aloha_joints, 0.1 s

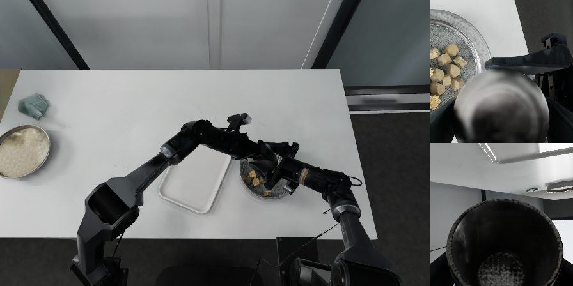R joints -11 81 -37 -93 -59 -116, 310 -169 198, 52 77 -35, -80 59 12, 75. L joints -41 120 -106 -50 53 -1, 310 -166 199, -5 -78 -62, -31 -58 75, 75. Camera 22 -47 926, 41 2 -91, 1 -100 -1
[-0.717, 2.087, -1.847, -0.880, 0.926, -0.011, 0.75, -0.188, 1.408, -0.637, -1.618, -1.034, -2.027, 0.75]

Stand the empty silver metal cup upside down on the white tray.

[-0.720, 2.090, -1.843, -0.880, 0.916, -0.014, 0.34, -0.183, 1.404, -0.635, -1.610, -1.032, -2.033, 1.00]
